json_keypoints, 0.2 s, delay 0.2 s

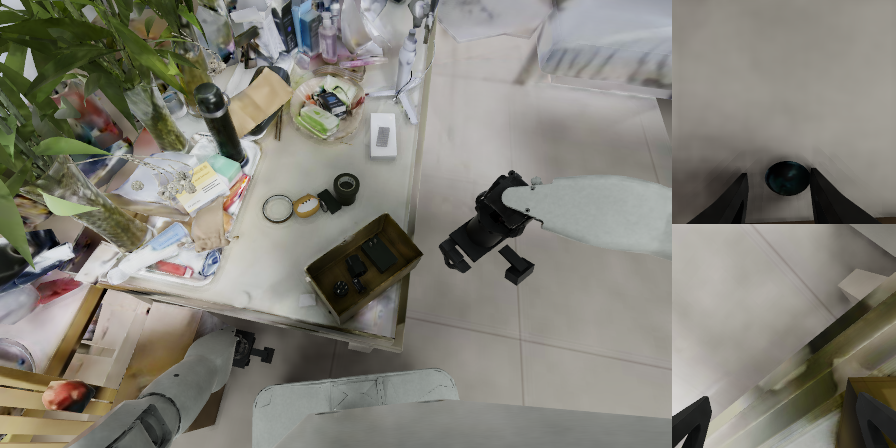R 391 -242 519, 0 0 -100, -50 87 -1, 89. L 300 324 13, 2 0 -100, -95 30 -2, 39. Base. Head -6 63. Camera 162 52 1158, 44 -5 -90, -10 -100 1
{"right": {"points": [390.9, -241.7, 638.6, 418.2, -289.6, 518.9, 364.1, -194.9, 518.4]}, "left": {"points": [298.0, 324.2, 132.5, 271.7, 332.6, 12.0, 328.0, 314.7, 13.0]}, "base": [0.0, 0.0, 0.000], "head": [-0.103, 1.107]}

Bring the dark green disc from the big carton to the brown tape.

{"right": {"points": [391.0, -242.0, 638.7, 418.5, -290.0, 518.8, 363.8, -194.6, 518.5]}, "left": {"points": [297.0, 324.0, 131.4, 268.7, 333.1, 11.4, 325.5, 315.2, 11.4]}, "base": [0.1, -0.1, 0.000]}
